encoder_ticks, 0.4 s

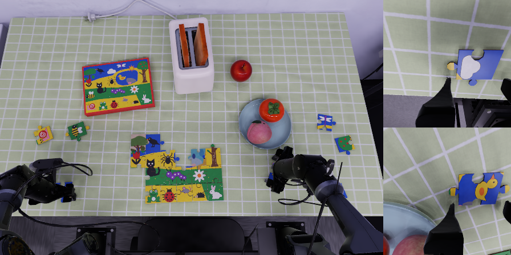R joints 2 85 -33 9 40 109, 209 -271 20, 4 10 -99, -92 39 0, 72. L joints 34 89 -36 4 50 27, 142 414 19, -21 -2 -98, 5 -100 1, 75. Camera 149 -3 848, 25 -1 -97, -2 -100 0
2070,3016,1676,2150,2505,3286,72,2432,3062,1642,2098,2618,2353,75

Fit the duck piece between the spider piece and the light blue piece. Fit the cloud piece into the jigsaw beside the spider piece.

2074,3038,1686,2150,2469,3272,73,2433,3084,1650,2102,2587,2351,75
